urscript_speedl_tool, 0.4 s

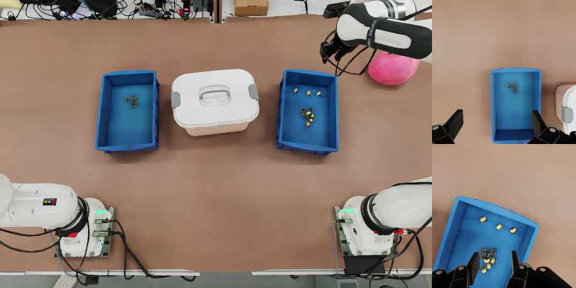R 420 788 625, -1 100 3, 98 0 22, 46. L -454 568 654, 4 100 4, 100 -4 4, 90. Camera 1040, -1 94 35, 100 1 0

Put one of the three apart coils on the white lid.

speedl(in_tool([0.010, -0.076, 0.237, -0.02, 0.18, -0.24]), a=5) # right
rq_move(124) # right
speedl(in_tool([0.000, 0.000, 0.000, 0.00, 0.00, 0.00]), a=5) # left
rq_move(0) # left
